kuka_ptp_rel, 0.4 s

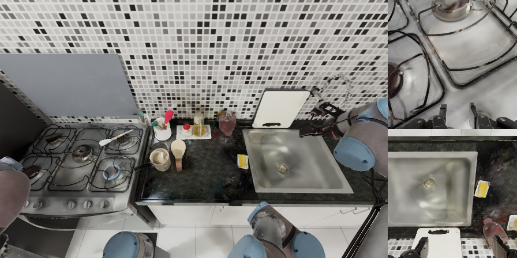R joints 45 -126 111 -95 -71 -41, 373 -397 451, 45 0 -89, 0 100 1, 87. L joints 154 -59 90 -122 -110 274, 249 943 125, 31 -13 -94, -48 -88 -4, 34. Camera -49 71 1006, 63 1 -78, 1 -100 0

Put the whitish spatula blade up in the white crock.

R: GRIP(87.4)
L: PTP_REL {A1 -11.01, A2 0.57, A3 1.66, A4 -4.35, A5 -4.63, A6 -4.30}
L: GRIP(32.9)
